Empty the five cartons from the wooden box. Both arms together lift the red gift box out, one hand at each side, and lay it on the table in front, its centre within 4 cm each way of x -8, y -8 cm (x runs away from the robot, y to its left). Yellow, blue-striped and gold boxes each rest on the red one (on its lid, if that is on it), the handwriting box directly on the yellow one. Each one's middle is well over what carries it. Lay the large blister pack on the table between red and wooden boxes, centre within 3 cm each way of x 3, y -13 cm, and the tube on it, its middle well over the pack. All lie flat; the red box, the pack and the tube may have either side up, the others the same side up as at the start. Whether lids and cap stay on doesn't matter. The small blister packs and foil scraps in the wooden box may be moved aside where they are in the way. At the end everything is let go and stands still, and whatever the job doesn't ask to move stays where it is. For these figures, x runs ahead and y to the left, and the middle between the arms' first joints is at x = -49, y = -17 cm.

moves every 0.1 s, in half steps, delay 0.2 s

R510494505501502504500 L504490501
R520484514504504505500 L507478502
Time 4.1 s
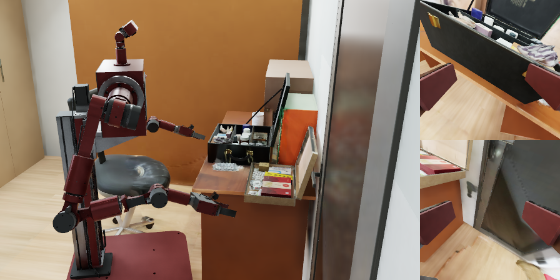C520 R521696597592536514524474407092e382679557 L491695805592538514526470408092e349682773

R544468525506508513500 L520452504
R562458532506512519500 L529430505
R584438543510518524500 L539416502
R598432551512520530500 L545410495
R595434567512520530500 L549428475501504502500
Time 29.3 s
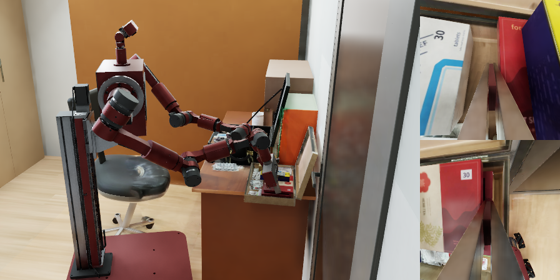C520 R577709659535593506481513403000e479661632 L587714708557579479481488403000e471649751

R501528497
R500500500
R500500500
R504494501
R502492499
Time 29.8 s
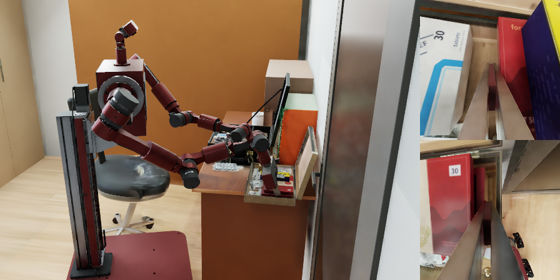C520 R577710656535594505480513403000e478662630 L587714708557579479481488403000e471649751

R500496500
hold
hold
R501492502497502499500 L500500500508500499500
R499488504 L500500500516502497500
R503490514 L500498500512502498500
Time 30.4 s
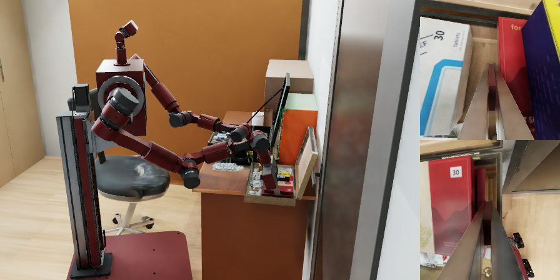C520 R577709656535594505480513403000e479662631 L587715708557580480481489402000e471649751

R503496522
R503498522
R505500520
R504500511
hold
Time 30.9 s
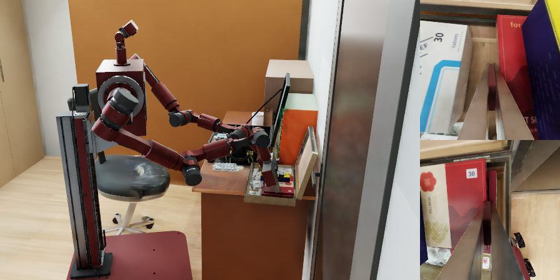C520 R578708660535593505480512403000e480660632 L587715707558580484480494402000e471648750

R500498500 L500496500
R500496500 L500490500
R499496498 L497488499
R499496498 L497488499
R496498493 L496494493
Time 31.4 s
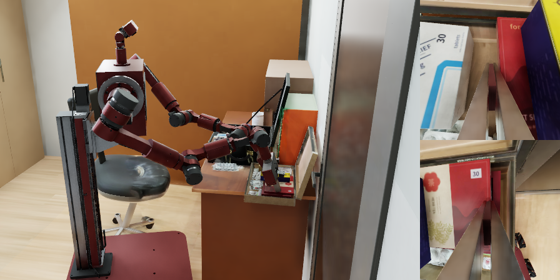C520 R578708661535593505480512403000e480659633 L587713708558580484481495402000e471648750

R492500488 L492498488
R489500487 L491500486
R491500486 L491500486
R495500491 L495500491
hold
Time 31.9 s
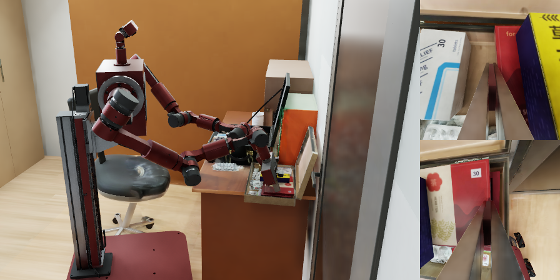C520 R576707659536593504480513403000e479661633 L586711705558580484480495402000e470649749

hold
hold
R499502492504500499500 L503502508496500499500
R499502484508500499500 L505506515494500500500
R497508480508500499500 L509508520491500503500
R498512482508500499500 L511508526489500504500
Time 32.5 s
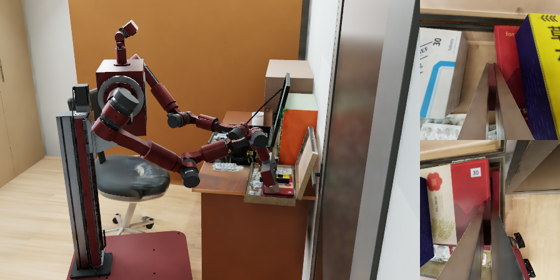C520 R576707658536593506480514403000e478662632 L585711705558579483480493402000e470649749

R499518490 L510504524490500501500
R501522496 L509504520494500500500
R500518500 L506502511
R500518500 L503500503
R503510508
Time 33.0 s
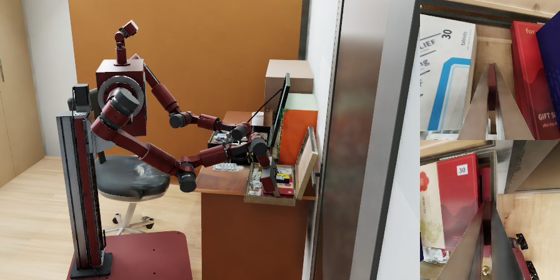C520 R576710655536593510480519404000e476665629 L587714710556579477480486403000e470651753

R506506517
R500500500
R500500500
R497500497
hold
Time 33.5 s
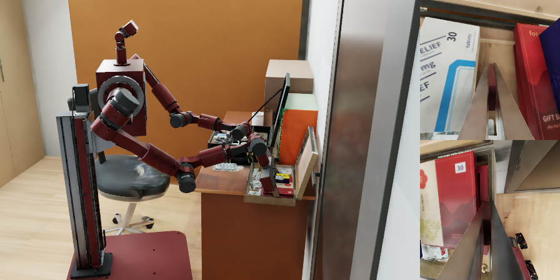C520 R575710654536593511480519404000e476665629 L587714711557579477480486403000e471651754

hold
hold
R501504502
R503508501502500499500
R503508501
R501508502
